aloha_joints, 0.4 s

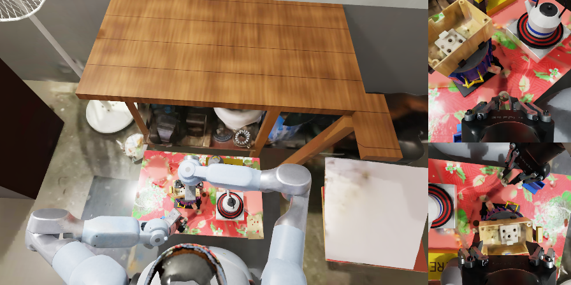R joints 20 76 -70 95 -21 10 -69, 404 86 213, 10 12 -99, -9 99 11, 83. L joints 11 -34 76 -124 -83 25 -46, 273 97 98, 31 -25 -92, -63 -78 0, 20. Camera 75 -31 1362, 45 1 -89, 6 -100 2
[0.193, -0.600, 1.319, -2.158, -1.445, 0.445, -0.799, 0.19, 0.348, 1.323, -1.221, 1.654, -0.373, 0.181, -1.211, 0.80]

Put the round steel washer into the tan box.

[-0.142, -0.583, 1.282, -2.162, -1.529, 0.737, -0.529, 0.00, 0.165, 0.623, -1.169, 2.103, -0.442, 0.087, -0.723, 0.97]
